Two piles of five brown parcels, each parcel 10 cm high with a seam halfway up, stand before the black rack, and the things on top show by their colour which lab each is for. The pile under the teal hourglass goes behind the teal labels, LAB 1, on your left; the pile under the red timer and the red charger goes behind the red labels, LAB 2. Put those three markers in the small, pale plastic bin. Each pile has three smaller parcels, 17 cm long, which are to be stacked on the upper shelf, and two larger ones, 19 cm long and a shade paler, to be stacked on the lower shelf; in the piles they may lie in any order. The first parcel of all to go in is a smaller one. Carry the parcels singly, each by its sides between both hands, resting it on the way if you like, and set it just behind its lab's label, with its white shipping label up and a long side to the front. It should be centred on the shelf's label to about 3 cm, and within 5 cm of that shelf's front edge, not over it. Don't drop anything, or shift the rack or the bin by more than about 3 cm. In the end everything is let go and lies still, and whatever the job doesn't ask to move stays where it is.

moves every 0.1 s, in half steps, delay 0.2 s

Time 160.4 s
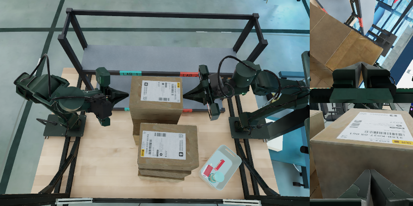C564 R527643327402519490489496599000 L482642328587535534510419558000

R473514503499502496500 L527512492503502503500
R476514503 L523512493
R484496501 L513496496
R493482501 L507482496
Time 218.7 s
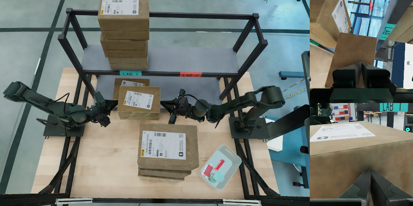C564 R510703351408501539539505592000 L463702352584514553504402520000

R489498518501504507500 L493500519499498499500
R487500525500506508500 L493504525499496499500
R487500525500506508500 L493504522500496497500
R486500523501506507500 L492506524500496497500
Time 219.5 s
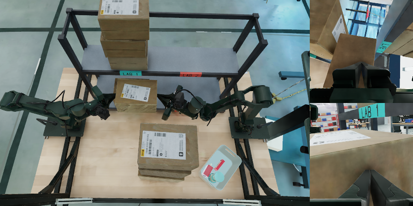C564 R507704360412494547546508588000 L459703362580511559499402520000

R486498518501504507500 L493500519499496499500
R486498523501504507500 L490502525500494500500
R485498522501504507500 L489502523500494500500
R485498522501504507500 L490502522500496500500
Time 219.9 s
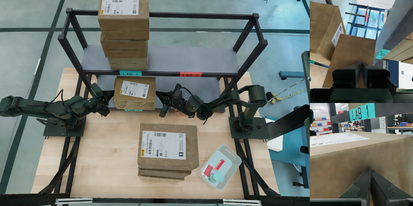C564 R505704366414491551550510586000 L457703367577510563497402520000

R485498522501504507500 L492504524500496500500
R484498525500506508500 L492504524501496499500
R489498515500504506500 L495502515
R488498513500502506500 L495500515499498499500
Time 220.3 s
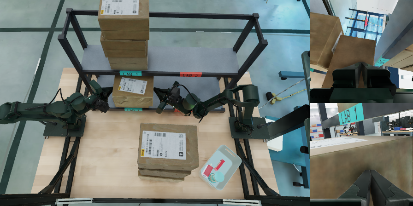C564 R503705371417487555553512584000 L454704373574511567496402520000

R486502518500502506500 L492502518500496500500
R483500523501502507500 L489504523500492500500
R485502522501502507500 L490506522500494500500
R486500523501502507500 L490502525499494499500
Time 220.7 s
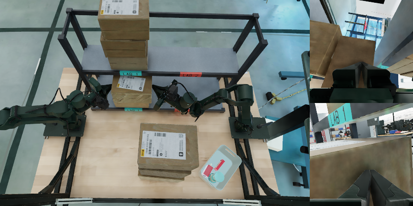C564 R501706375420484557556514582000 L452705377571510570495402519000

R485502522500502506500 L490502522500494500500
R488508511 L495510512
R493514501 L500518503
R496516496 L503520497
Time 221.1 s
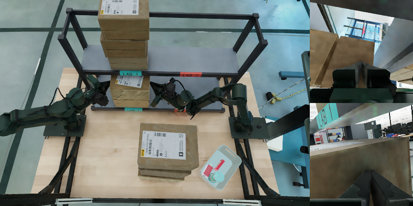C564 R498707380422482559557516581000 L449705381567509574493402519000

R497514497 L503518497
R504510499 L494506500
R510504499501500499500 L487500501500500500500
R516500497 L483492496
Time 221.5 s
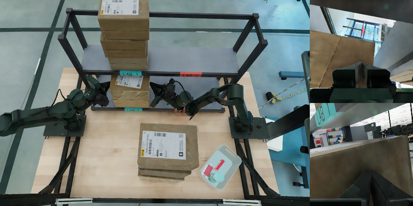C564 R499709380422480559556517581000 L449708381567508573492402519000

R517492495 L482488492
R516488494 L485488492
R525470465504498496500 L494470460496504498500
R538452437509496489500 L500452431493510495500
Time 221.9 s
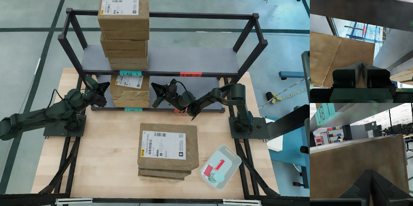C564 R502708379421481558556516581000 L446707380568510573494402519000

R525466453507498493500 L499464450496506496500
R509490486 L498488486
hold
hold
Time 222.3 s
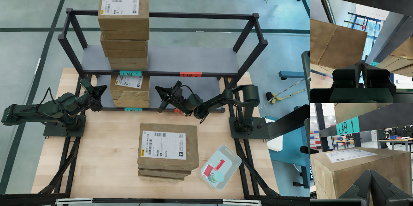C564 R506701371419481556555510583000 L446700371571509570491403522000

hold
hold
R519478467506494492500 L515474468496506498500
R538452437515490484500 L532452434493512498500
R547440418521488481500 L537436419490514495500
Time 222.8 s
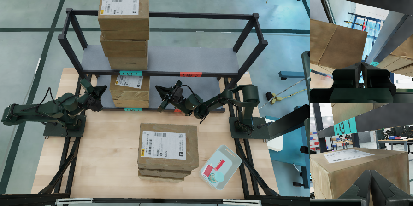C564 R507700369419482555555509583000 L448699368573510568493403522000

R548442422521488484500 L536438420492514497500
R548440425519486486500 L536436420490514495500
R548440425521484484500 L537438421490514495500
R548440422522484486500 L537436421489516497500
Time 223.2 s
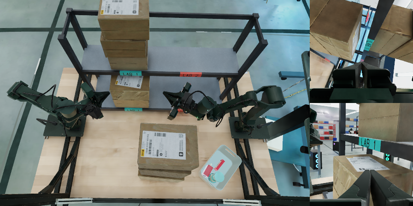C564 R517687353412485545546490588000 L455686352580512559493405530000

R548442422522484486500 L537436421490516498500
R546440422523484487500 L536438420492516500500
R544436423522486489500 L537440419492516497500
R543436422522490491500 L537440419490516498500
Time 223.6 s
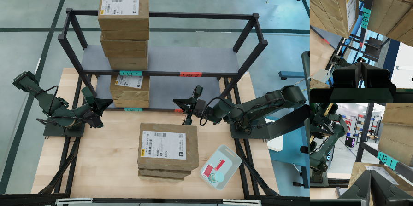C564 R526675337406488531533472590000 L463675336586515549496407536000

R541438420520494493500 L539438420492514500500
R536438420520498495500 L536438420492514500500
R534440418519500497500 L537440419493514498500
R530438420519502497500 L537440419490514498500
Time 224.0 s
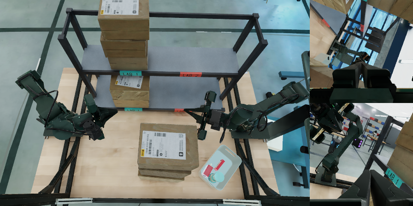C564 R534662321404489524527458587000 L471662319590517539499409542000

R526440418517502495500 L536440417492514500500
R519438416517504495500 L534438418492514500500
R516440413517504498500 L534438418492514500500
R511440413517504498500 L536440417492514500500
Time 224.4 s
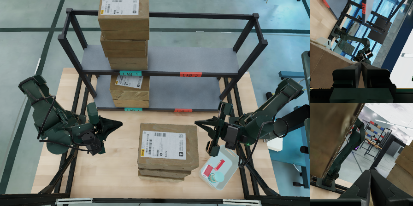C564 R539650303404488524526447580000 L478650302594519529503412547000

R504440411517502498500 L533440417492516500500
R499464448510502499500 L520466450494510500500
R498488483 L505488485
hold
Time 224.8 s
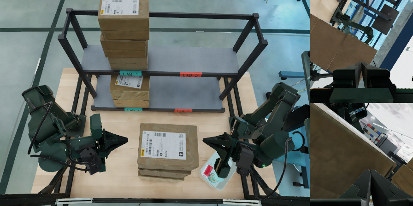C564 R540639287404486524527437573000 L484640287596520519508415551000

hold
hold
R492506494503502497500 L510504496
R484510485 L520506493499498499500
R480514483504502496500 L528510489
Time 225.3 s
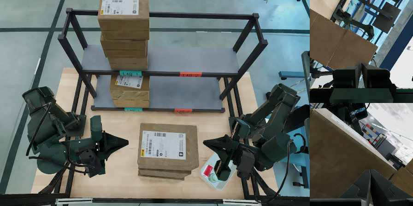C564 R539640287404487525527437573000 L485640287596520519507415551000

R480514483504502496500 L526510490499498499500
R487506488 L516506494
R489500497 L510502496
R489498502 L511502501
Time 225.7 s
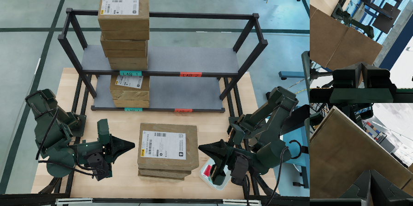C564 R536642284404488526527434570000 L490642286596519520506415552000

R483500502 L516500499
R479502500 L522504494
R486492499 L514490498
R493478501 L507478502
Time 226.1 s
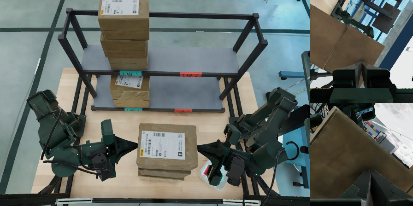C564 R533642284404488526527435571000 L492642285596519520505415552000

R504462531503506497500 L516462534499494499500
R513454563503514495500 L526454562500490497500
R521448581502516493500 L530450578502488496500
R519450582500516492500 L530450575500488494500
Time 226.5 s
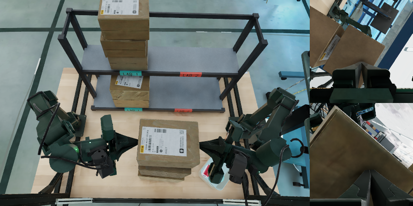C564 R535634290405489529529435570000 L494634292596517524502415553000

R517452576502516490500 L531450574500488494500
R516452575502516490500 L530450575500488494500
R508474542503510495500 L520474544503494497500
R499494511 L514498509
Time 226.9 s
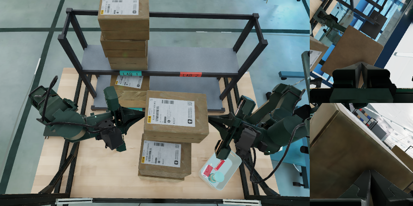C564 R540623306409494540533433566000 L498622309594512532492416553000

R495506494 L509510492
R495506497 L507510493
R495506497 L509510492
R493506495 L509508495
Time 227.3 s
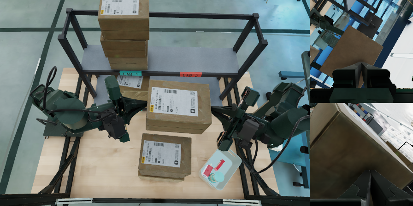C564 R540621308409494542534432565000 L498620310594511533491415552000

R495504497 L509508495
R495504497 L509508495
R495504497 L507508493
R493506495 L506508495
R498510504 L512516505
R501516516502502496500 L516520515501498504500
R503520521 L520522520500498506500
R503520521502502496500 L517520522500498506500
R502520520 L517522519
R502520520502502496500 L517524519501498504500
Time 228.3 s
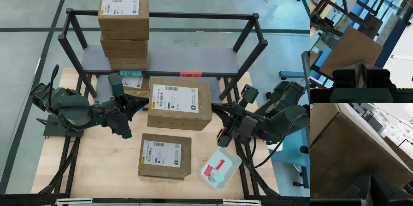C564 R542624313410496544535432564000 L500623315593513535492415552000

R502522520503504495500 L519522518501498504500
R501518516 L516520515
R501516516 L515520514501500504500
R503516519500502497500 L517520517501498504500
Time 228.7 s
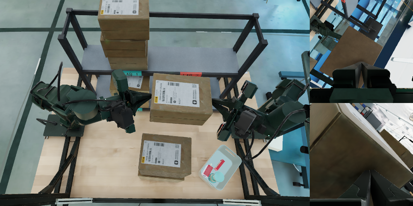C564 R544626318411497546535431563000 L501625320592514537492415552000

R505516520 L519520518
R505516520502502496500 L519520518500498506500
R505518520 L519522518
R506516522500502497500 L516520518500498506500
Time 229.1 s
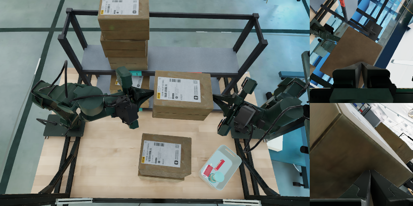C564 R546628323412498548536431563000 L503628324591515539492415552000

R504516523500502497500 L517522519
R503514519500502497500 L515516516
R503516519 L515516516500498503500
R503516519502502496500 L516516518
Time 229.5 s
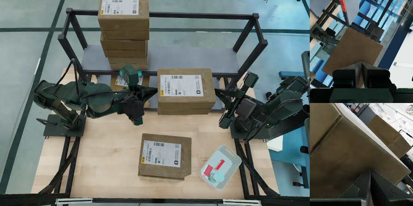C564 R549630329414499550537432563000 L506631329590518541494415552000

R505518520 L516516521500498503500
R505518520502502496500 L516520521501498504500
R503518519500502494500 L516518521
R505518520 L516518521501498504500
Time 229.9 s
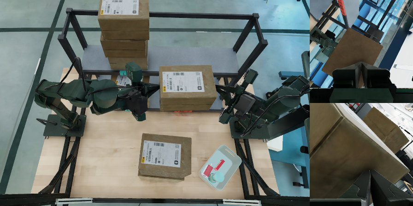C564 R551632334415500552538431561000 L508634333588520543494414551000

R505516520500502497500 L516516521
R502516517 L513516518500498503500
R503516519502500496500 L514518519498498504500
R505516520500500494500 L516516521
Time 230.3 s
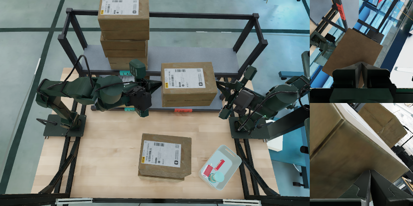C564 R553635339416501555539430561000 L510636338587521545495414551000

R503516519500502494500 L516518521501498504500
R503516519 L514516522
R503516521502502496500 L516516521500498503500
R505516520 L516518521498498504500
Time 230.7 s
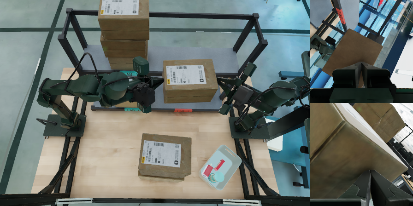C564 R555637343418503556538430560000 L511638342586522546495414551000

R505516520500502497500 L516516521
R502516517500500494500 L514516519500498503500
R502516517500500494500 L514516519500498503500
R503516519500502494500 L514516519501498504500
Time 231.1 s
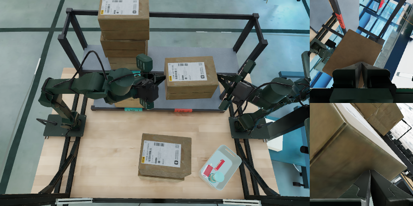C564 R557639349419504559539429558000 L513641347584524548496414551000

R505516520 L516518521501498504500
R503516521500502497500 L516518521500498506500
R503516521500500497500 L516516521498498504500
R502516520500500494500 L516516521
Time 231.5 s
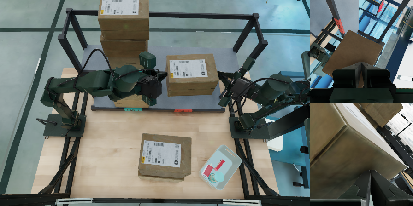C564 R559642354421506561539428557000 L515644352582526551496414550000

R503516519500502494500 L516518521500498503500
R505514520 L514518519
R502516520499500496500 L514516519500498503500
R502516520499500496500 L513514521500496503500
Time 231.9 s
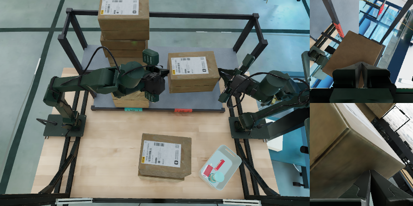C564 R561644359423508564539427556000 L517646357580528553497414550000

R503516521500502494500 L516516521498496504500
R502516520 L516518521
R502516520500502494500 L514516522500498503500
R503516521 L514516519501498504500
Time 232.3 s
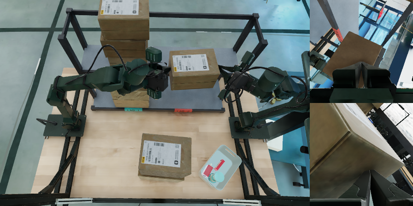C564 R563647364425510566539426555000 L519649362578530556497414550000

R503516521499500496500 L516516521
R502516520499500496500 L516516521500498503500
R502516520500502494500 L514516519498498504500
R500518521500502494500 L513514521500498503500
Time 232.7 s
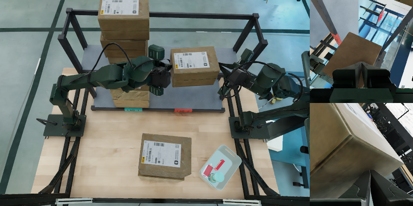C564 R565649369427511568539426554000 L520651367576531557497413550000

R500516521500502494500 L513514521500498503500
R502518523 L513514521
R502516523499500496500 L514514519500498503500
R502516523499502496500 L514516522
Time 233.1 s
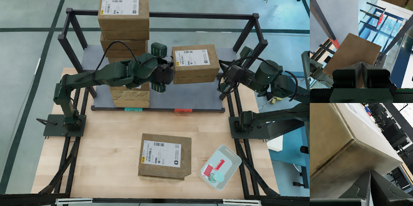C564 R567652374431514571539424553000 L522654372573533560498413550000

R500514521500502494500 L513514521500498503500
R502516523500502494500 L511514522498496504500
R502514523500500494500 L513514521
R499514523499500496500 L513512521499498501500
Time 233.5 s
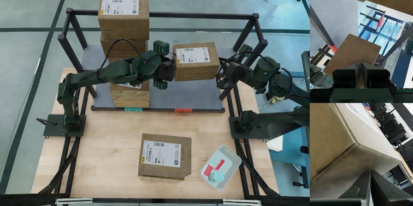C564 R568654380434516573538423551000 L524657377570534562499413549000

R499516523499502496500 L511514522500498503500
R499516523500502494500 L510512520500498503500
R499514523500502494500 L511514522499498501500
R499514523498500494500 L511514522499498501500
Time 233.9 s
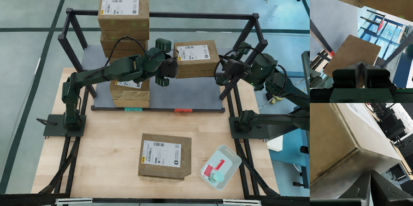C564 R570656384436517575538422550000 L525659382568536564499413550000

R499514523499500496500 L513512521500498500500
R497512521499500496500 L512512516501498501500
R499512520499502496500 L512510519499498501500
R499512523499502496500 L510512520499498501500
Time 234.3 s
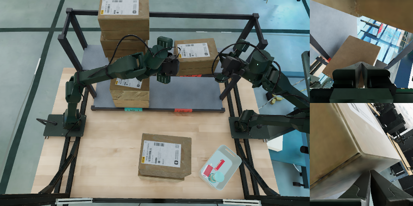C564 R571659390440520577537421549000 L526662388565537566498413550000

R497514524500500494500 L510512523499498501500
R497514524500500494500 L511514522500498503500
R499512523500502494500 L510514520
R495516510 L508514509
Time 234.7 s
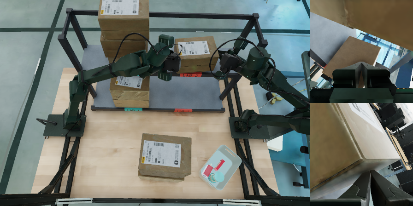C564 R572661395443522579535420548000 L527664393562538568498413550000

R493522501 L508524500
R493520498 L507522493
R492518497 L506518495
R502506493 L499510496500500500500
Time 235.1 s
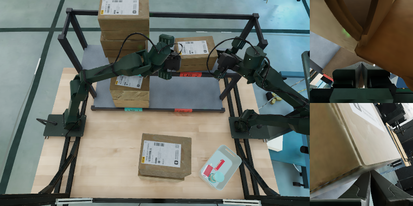C564 R572665398446524580534419548000 L527667395562538569498413549000

R512492492501496504500 L492504500
R512490492 L493504498
R515486490 L486490494
R522478486 L480478486
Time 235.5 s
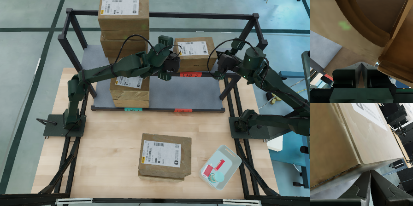C564 R572666397443524579534420549000 L526668395562538569498413550000

R513464467501498499500 L474462464509506508500
R501454451502494496500 L471452446520514517500
R496450442502490496500 L473450436526518520500
R499450445502490496500 L471450437526518520500
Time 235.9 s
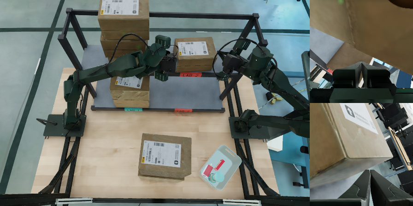C564 R575661393442524577532419550000 L523663390563538568503412547000

R498452443500490494500 L471450437524518518500
R498452443500492494500 L471448437527518519500
R498452443502492496500 L471448437527516519500
R497452446502490496500 L473448436527516519500
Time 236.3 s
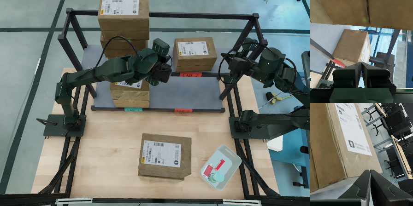C564 R574650381437526573526418551000 L517653377567535565520406528000

R497450446500490494500 L471448437526516517500
R497452446500492494500 L471448437526516517500
R497454449500492497500 L472452442525516516500
R497458452500492497500 L475454445525514516500
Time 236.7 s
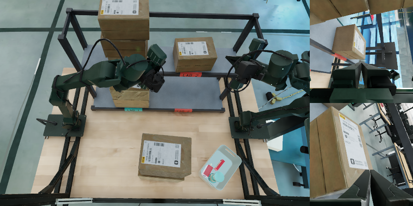C564 R572639368433527569518416551000 L511641363571531563536407505000

R500476473 L486474469514508509500
R500492492 L495492491505502503500
hold
hold
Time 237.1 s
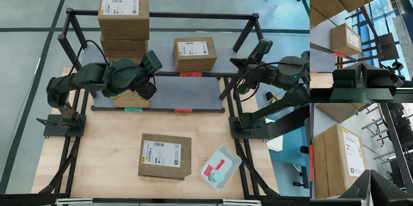C564 R572634361431528566516416552000 L508635356573529562542410492000

L497496500
hold
hold
hold
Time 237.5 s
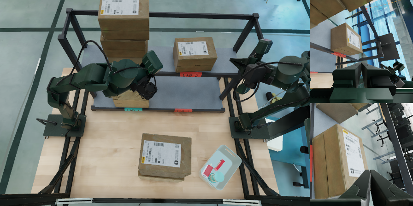C564 R572634361431528566515416551000 L508635356573529562542410492000

hold
L499502490499500499500
L501510459496504496500
L503524419491508492500
L497536385485510489500
L484546359484512488500
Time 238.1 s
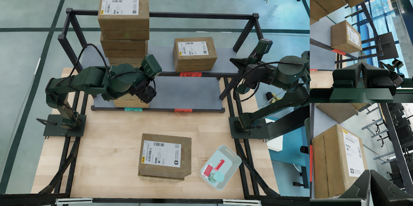C564 R572634361431528566515416551000 L508637348576528559540408493000

L466550345483514483500
L451554340481516482500
L435552346481518482500
L424550361481518482500
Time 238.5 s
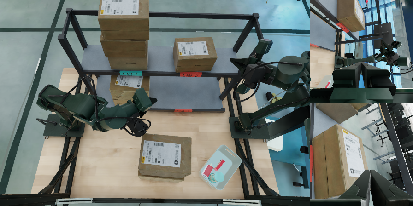C564 R572634361431528566515416551000 L502647317584526548529404501000

L420546384481516482500
L426540408484514485500
L440528436487510488500
L463520461493506493500
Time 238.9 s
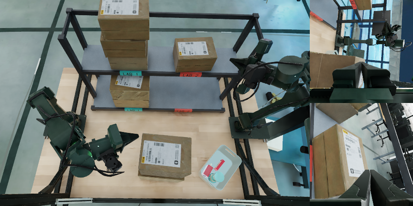C564 R572634361431528566515416551000 L489655295591522535520402510000

L484508485
L497502497
hold
hold
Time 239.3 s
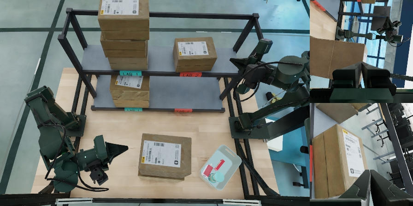C564 R572634361431528566515416551000 L482658288593519531515402514000

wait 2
R493502495499498501500
R471508480494496505500
R449514457487492509500
R426522432479488513500
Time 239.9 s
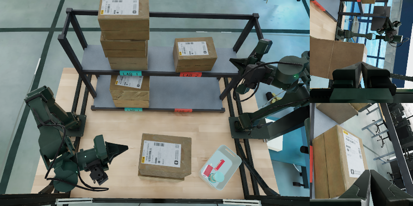C564 R571634360430528566516416552000 L482658288593519531515402514000

R413530409475484514500
R407540384471480515500
R412548362466480516500
R428552347465480518500
